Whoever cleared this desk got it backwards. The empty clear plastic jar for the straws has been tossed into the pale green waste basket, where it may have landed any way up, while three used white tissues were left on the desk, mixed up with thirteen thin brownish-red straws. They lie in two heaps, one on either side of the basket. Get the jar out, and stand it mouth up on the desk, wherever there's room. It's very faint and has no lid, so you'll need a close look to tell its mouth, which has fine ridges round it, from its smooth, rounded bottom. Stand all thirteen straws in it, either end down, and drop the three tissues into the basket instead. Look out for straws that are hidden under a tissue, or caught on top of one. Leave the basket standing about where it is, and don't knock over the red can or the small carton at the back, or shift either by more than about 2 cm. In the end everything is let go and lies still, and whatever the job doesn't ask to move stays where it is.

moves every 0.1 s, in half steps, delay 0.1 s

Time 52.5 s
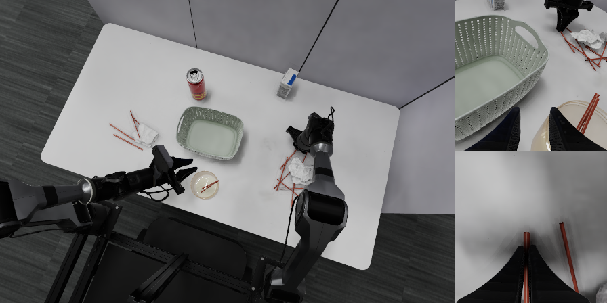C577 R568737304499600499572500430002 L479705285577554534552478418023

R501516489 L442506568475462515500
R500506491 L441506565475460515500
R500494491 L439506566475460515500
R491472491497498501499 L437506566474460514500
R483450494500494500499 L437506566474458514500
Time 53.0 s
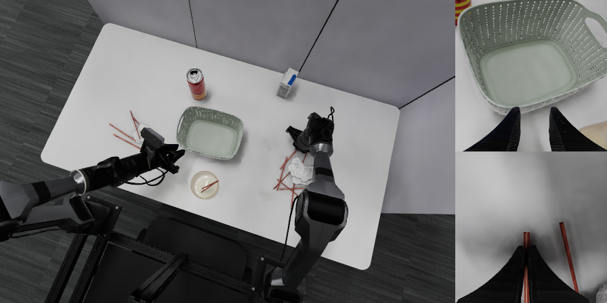C577 R568737304499600499572500430002 L465709299557571542577473442023

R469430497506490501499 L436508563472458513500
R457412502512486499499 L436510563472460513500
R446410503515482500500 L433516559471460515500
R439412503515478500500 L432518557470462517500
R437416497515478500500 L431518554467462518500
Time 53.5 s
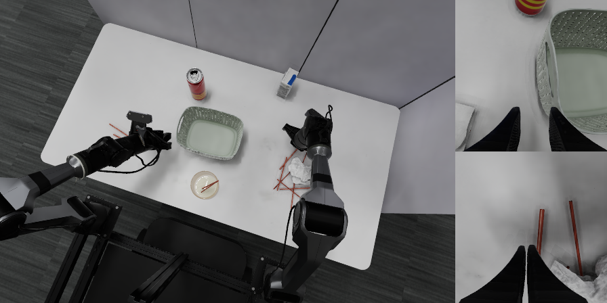C577 R564728305500600503575502434000 L454712311539582542591472469023

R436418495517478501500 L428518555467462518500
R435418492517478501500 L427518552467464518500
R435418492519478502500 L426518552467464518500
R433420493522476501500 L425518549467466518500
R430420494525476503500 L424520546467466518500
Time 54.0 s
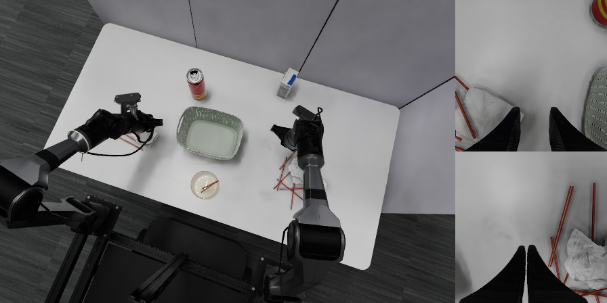C577 R552713303500599513584508446000 L439716323518594530598480503023

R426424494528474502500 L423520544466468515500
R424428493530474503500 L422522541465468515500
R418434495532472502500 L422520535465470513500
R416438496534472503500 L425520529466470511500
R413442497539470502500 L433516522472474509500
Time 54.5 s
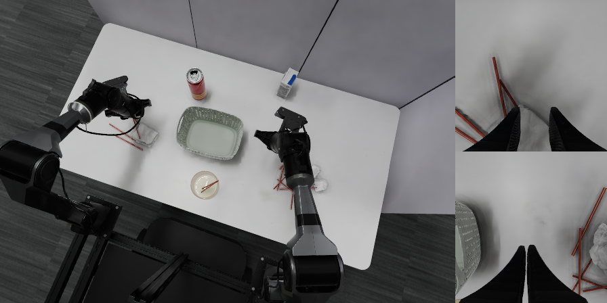C577 R539702302497596528591514461000 L425721331505599513596492526023

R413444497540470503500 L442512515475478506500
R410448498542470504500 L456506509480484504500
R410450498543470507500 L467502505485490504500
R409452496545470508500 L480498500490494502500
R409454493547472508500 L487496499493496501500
